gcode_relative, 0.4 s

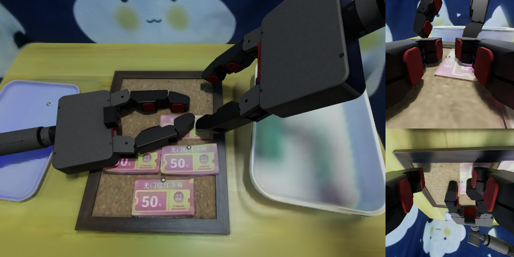R 546 -102 42, 18 54 -82, -98 12 -14, 106. L 518 -53 29, 24 -97 -7, -97 -23 -4, 35. Camera 277 -76 432, 44 3 -90, 1 -100 -2

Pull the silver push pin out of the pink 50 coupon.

T2 G91 G1 X6.4 Y-6.3 Z1.7 A-0.3 B-0.4 C0.3 S0.0
